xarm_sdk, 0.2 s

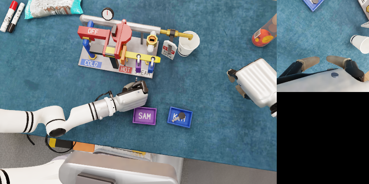R 322 -304 190, 15 14 -98, 72 67 20, 14, tips -4 78 123, -2 117 129, -9 86 77, -27 85 72, -46 91 69. L 321 -8 34, 84 5 -55, 4 -100 -4, 7, tips -2 80 131, 0 113 138, 10 86 85, 28 87 81, 46 93 78. Camera 127 -52 755, 22 4 -97, 15 -99 -1
right.set_servo_cartesian([321.8, -304.1, 190.2, 168.4, 0.0, 133.1])
right.set_gripper_position(121)
right.move_thumb(-3.8, 78.0, 123.2)
right.move_index(-1.8, 116.9, 129.4)
right.move_middle(-8.9, 86.1, 77.0)
right.move_ring(-26.8, 85.4, 72.1)
right.move_little(-45.8, 90.5, 68.9)
left.set_servo_cartesian([320.9, -8.1, 34.1, -176.3, -56.7, -1.0])
left.set_gripper_position(60)
left.move_thumb(-1.9, 79.5, 131.1)
left.move_index(0.0, 112.6, 137.5)
left.move_middle(9.8, 86.1, 85.2)
left.move_ring(27.7, 87.0, 80.6)
left.move_little(46.3, 93.1, 77.9)

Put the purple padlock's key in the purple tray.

right.set_servo_cartesian([321.7, -304.3, 190.1, 168.3, 0.0, 133.1])
right.set_gripper_position(172)
right.move_thumb(-3.8, 78.5, 123.0)
right.move_index(-1.8, 116.3, 129.1)
left.set_servo_cartesian([315.9, -7.3, 35.4, -176.5, -56.6, -0.6])
left.set_gripper_position(0)
